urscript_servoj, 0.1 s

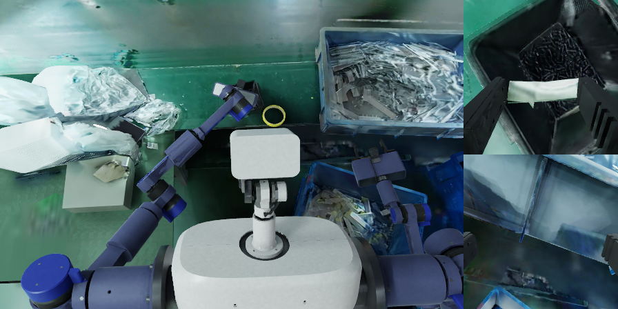R joints -84 68 107 -133 20 28 -10, 437 -435 95, 93 -1 -37, 10 -95 29, 82. L joints -12 113 -43 -41 -14 70 -28, 666 11 86, 45 -17 -87, -37 -93 0, 43. Camera 14 59 1218, 35 -1 -94, -4 -100 -1
servoj([-1.4655, 1.1911, 1.8747, -2.3150, 0.3526, 0.4810, -0.1804]) # right
rq_move(0) # right
servoj([-0.2116, 1.9767, -0.7453, -0.7218, -0.2426, 1.2179, -0.4962]) # left
rq_move(121) # left

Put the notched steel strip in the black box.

servoj([-0.2641, 2.0425, -0.7373, -0.5060, -0.2502, 1.0761, -0.5171]) # left
rq_move(255) # left
